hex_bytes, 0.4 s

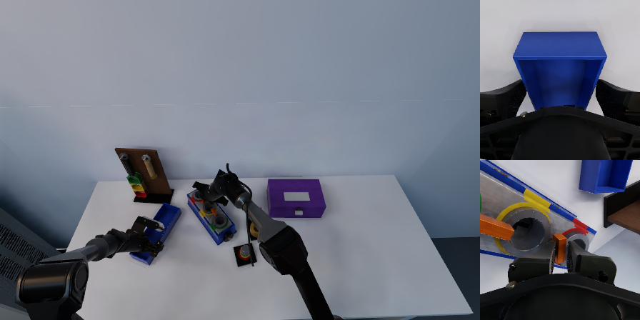R -137 812 530, -44 85 29, -82 -51 26, 13. L -339 888 383, 16 91 39, -93 0 36, 97. Camera 916, 0 74 67, 100 0 0

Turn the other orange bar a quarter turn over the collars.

7F58067FB800808220E9680080080080080080004F
